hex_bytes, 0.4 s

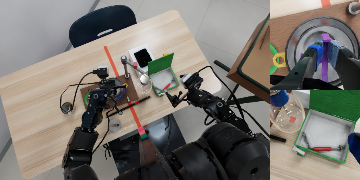R 173 580 145, -53 62 59, 74 0 67, 92. L -119 641 164, 4 87 49, 99 -10 10, 8. Camera 770, 0 98 20, 100 0 0

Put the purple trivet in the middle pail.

8008008008008008000007C780F88D8106D281BFFF
